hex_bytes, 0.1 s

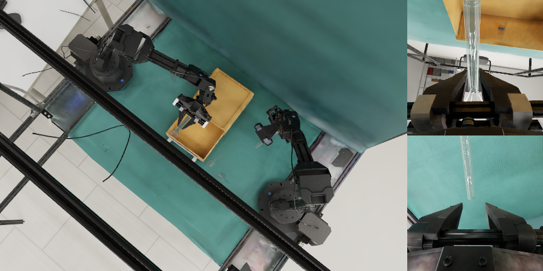R 311 1436 344, 0 100 4, -54 -3 84, 36. L -81 1356 336, -53 66 -54, 79 15 -59, 16. Camera 1509, 0 98 21, 100 0 0

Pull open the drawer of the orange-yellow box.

7F37FE8248078077E275D8057FE7FE800800800FFF
